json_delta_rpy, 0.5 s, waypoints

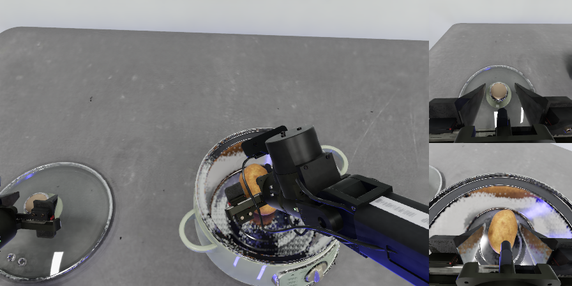R 363 -94 86, 54 30 -79, 49 -87 1, 75. L 315 288 83, 79 -3 -61, -4 -100 1, 68. Camera 75 -35 606, 58 3 -81, 5 -100 0

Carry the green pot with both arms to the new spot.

{"right": {"position": {"x": -18.2, "y": -34.6, "z": 88.4}, "rotation": {"roll": 5.2, "pitch": 2.1, "yaw": -0.1}, "grip": 0.89}, "left": {"position": {"x": -64.7, "y": -111.9, "z": 24.8}, "rotation": {"roll": -24.4, "pitch": 5.7, "yaw": 9.2}, "grip": 0.60}}
